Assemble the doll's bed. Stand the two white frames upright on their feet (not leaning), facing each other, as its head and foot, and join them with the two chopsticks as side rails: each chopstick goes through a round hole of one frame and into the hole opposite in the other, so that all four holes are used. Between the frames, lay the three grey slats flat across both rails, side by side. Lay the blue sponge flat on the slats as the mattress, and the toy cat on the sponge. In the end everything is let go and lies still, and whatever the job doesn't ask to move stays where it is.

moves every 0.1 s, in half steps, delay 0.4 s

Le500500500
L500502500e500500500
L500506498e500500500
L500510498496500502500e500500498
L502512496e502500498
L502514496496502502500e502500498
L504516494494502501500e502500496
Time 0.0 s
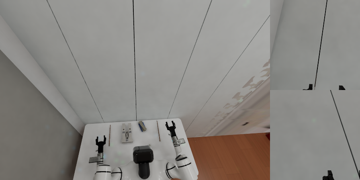C549 R584786395481473594595520525062e585761300 L412797363487488598599490512063e436762277

L502518494494500501500e502502496
L502518494494500501500e504502496
L504516496494502503500e504502494
L502516496494502503500e504502494
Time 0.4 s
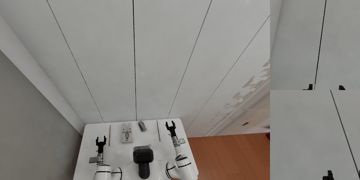C549 R584786395481473594595520525062e585761300 L412800362488491599599492511063e436762277

L502516494494500503500e505502492
L502514494496500504500e507502493
L504514498496502504500e505502490
L504512498496502504500e505502490
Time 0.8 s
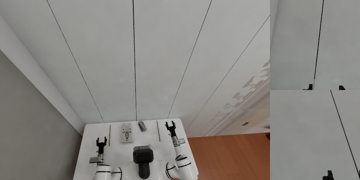C549 R584786395481473594595520525062e585761300 L413803362490495599599494510063e437762276

L502508498e509502491
L504506500498502502500e511504489
L508506503498502502500e513504489
L508504503498502504500e515504487
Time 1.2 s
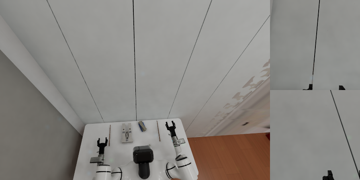C549 R584786395481473594595520525062e585761300 L415806361492498600600497508063e437762276

L512504505e515504485
L513502507500502500500e515504483
L515500507500502498500e512504481
L512500505500500496500e510502479
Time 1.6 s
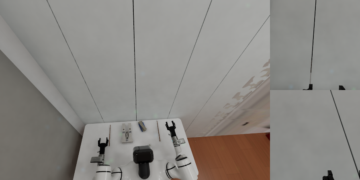C549 R584786395481473594595520525062e585761300 L417807362494500600600499506063e437762275

L516500505500500496500e508502479
L516500505500500496500e506502480
L514502503501500494500e499500486
L514504501501500492500e497500492
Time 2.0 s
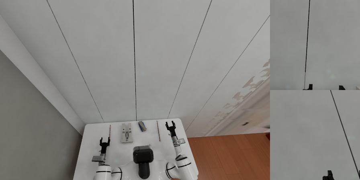C549 R584786395481473594595520525062e585761300 L422807363498500600600499502063e439762275

L516504503501500494500e499500494
L522500506501502494500e503500488
L524504504499502492500e503500484
L522508500499500492500e503500484
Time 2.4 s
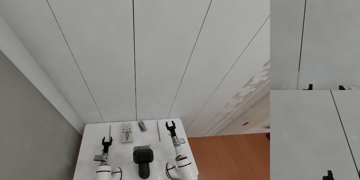C549 R584786395481473594595520525062e585761300 L427808364500500600600495500063e440763273

L518510498497500492500e501500492
L520508500499502492500e501500492
L516510497499500494500e500500498
L520506502499500494500e501500492
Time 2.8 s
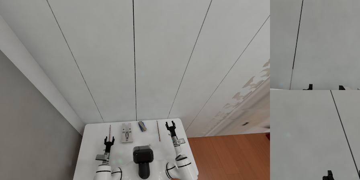C549 R584786395481473594595520525062e585761300 L433809365503501600599490497063e441763272

L520504502499502494500e499500486
L510508497497500494500e499500488
L508506497e499500492
L502506496e500500498
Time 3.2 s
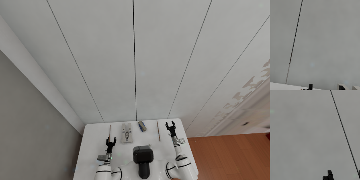C549 R584786395481473594595520525062e585761300 L438811365505501600599485495063e441763272

L498504498e500500500
L504500500e500500498
L504498500
Le497498490
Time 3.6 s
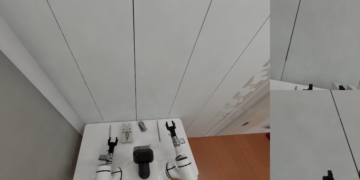C549 R584786395481473594595520525062e585761300 L439812364505503600598482496063e441763271

hold
hold
hold
hold
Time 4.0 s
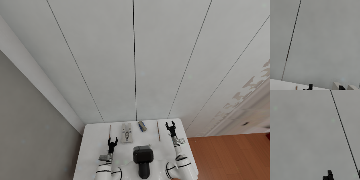C549 R584786395481473594595520525062e585761300 L440812365505503600598482495063e441763270

L508500501490500499490
L518500502480500500490
L521510488467498505493e478464376
L519516484461498507500
L523512486459498505500
L525510488459498507500
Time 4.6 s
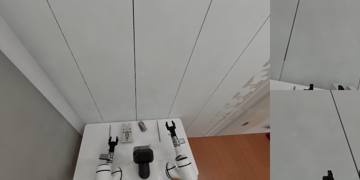C549 R584786395481473594595520525062e585761300 L443810367506507600598482496054e440761262

L533510491459498505500
L533508493459496505500
L537504495461496505500
L536502497462496503500
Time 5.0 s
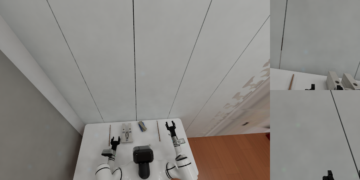C549 R584786395481473594595520525062e585761300 L449812365504535594599487500052e441756244

L536500499462496503500
L532498501465498505500
L516494505481504508500
L520494504486502503500
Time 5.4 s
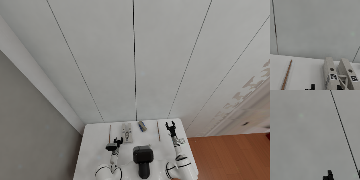C549 R584786395481473594595520525062e585761300 L457813364501560580600492505052e452756242

L518496502482498502500e469518560
L522492506484502505500e468516566
L518492506488504505500
L510494505494500501500
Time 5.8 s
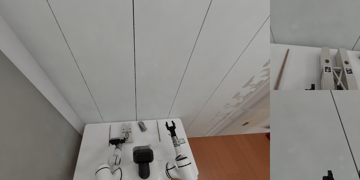C549 R584786395481473594595520525062e585761300 L461814363499575567600495508052e452761252

L514494505494500501500e478504542
L512496503488500501500e475504556
L514496503488502505500
L512496503492500501500
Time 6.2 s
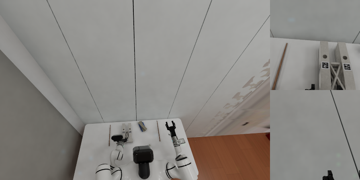C549 R584786395481473594595520525062e585761300 L464813363497581559600498508052e448763263

L512496503e484498525
Le477498514
hold
hold
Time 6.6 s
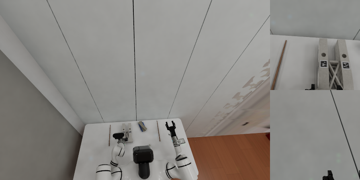C549 R584786395481473594595520525062e585761300 L466813363496585553600500508052e446764271

hold
hold
L499504516506500501500
L497510532510500501500
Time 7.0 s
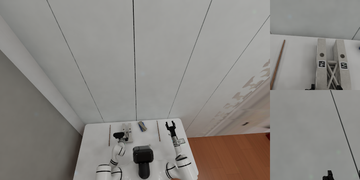C549 R584786395481473594595520525062e585761300 L467813363496585552600499508052e444764273

L494514548514502503500e465492515
L493516560518502504500e458490523
L488514569522502506500
L490514567522502504500
L497516560518502502500e480494524
L500514552516502501500e477492532
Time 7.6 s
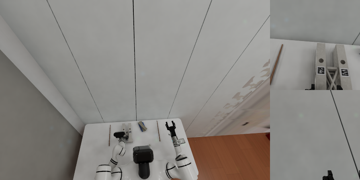C549 R584786395481473594595520525062e585761300 L467816372496580560600499508052e441763275

L495508540512504505500
L495510530508502503500
L498512526506500501500
L502512520e486492525
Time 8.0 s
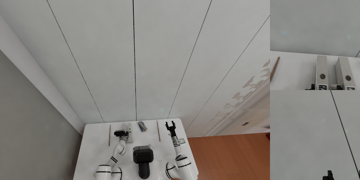C549 R584786395481473594595520525062e585761300 L465820384495572570600499508052e438762278

L504508518504502498500e480490528
L495502516
L495504510
L501506510502500500500
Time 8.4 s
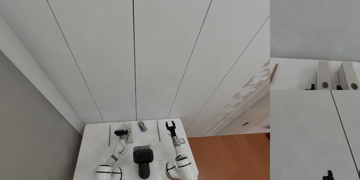C549 R584786395481473594595520525062e585761300 L465823389495569572600499508052e437761282

L499508510e490492519
L503508510504500500500e486490523
L495504512
L496500506502502502460
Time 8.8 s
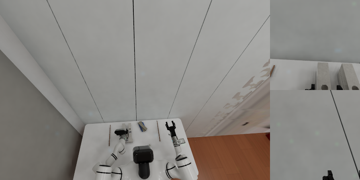C549 R584786395481473594595520525062e585761300 L464825391495568573600500507052e435760285

L500498502500502500460
L500498502500500500461
L502498502500500500471
L502498502500500500471
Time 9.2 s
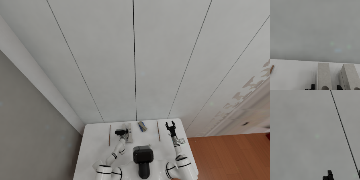C549 R584786395481473594595520525062e585761300 L464826392495567574600500507039e434759288

L502498500500500500471
hold
hold
hold
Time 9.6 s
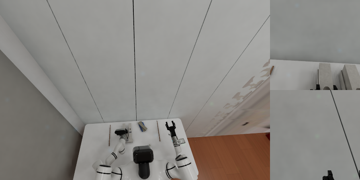C549 R584786395481473594595520525062e585761300 L464826393495567574600500507030e434759288

hold
L502486498498498498490
L504472496498496496490
L508456495495490490490
L509452491489484485490e488488527
L519452488488480479490e495488536
